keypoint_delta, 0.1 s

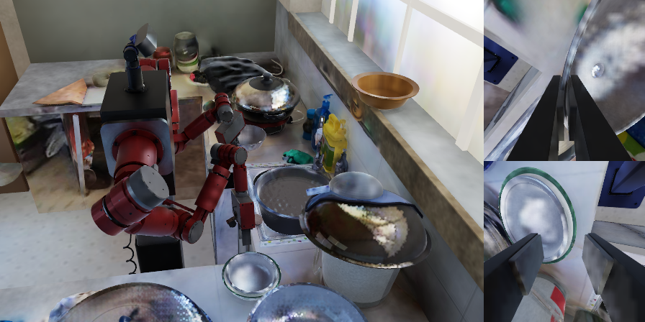R 10 994 1012, 7 94 -33, -21 34 92, 40. L -28 1037 1651, 20 94 26, 57 -33 75, 3. Camera 1134, 0 56 83, 100 0 0

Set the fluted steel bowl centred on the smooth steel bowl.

R500500500499502504501498496 L503499498498502495503499502
